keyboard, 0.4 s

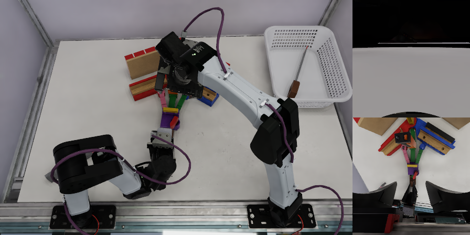R -24 746 520, -14 87 47, 97 21 -11, 88. L -63 889 427, 11 17 98, -99 0 11, 18. Camera 929, -3 87 50, 100 3 0

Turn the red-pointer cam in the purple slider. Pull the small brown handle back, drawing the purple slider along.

L> r1 s22 e1 x18
